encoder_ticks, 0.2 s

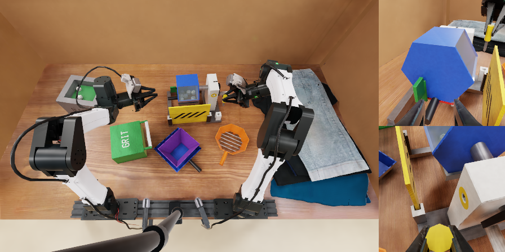R joints -12 119 101 -74 -53 -95, 412 -203 170, 16 78 -60, 98 -16 5, 16. L joints -2 106 55 29 65 19, 427 97 184, 39 -91 -14, -92 -40 2, 25. Camera -48 -50 805, 46 0 -89, 0 -100 0
1913,3406,3195,1210,1449,965,16,2025,3254,2677,2376,2793,2260,25

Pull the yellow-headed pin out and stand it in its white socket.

1917,3408,3158,1229,1436,970,0,2025,3254,2677,2376,2793,2260,26
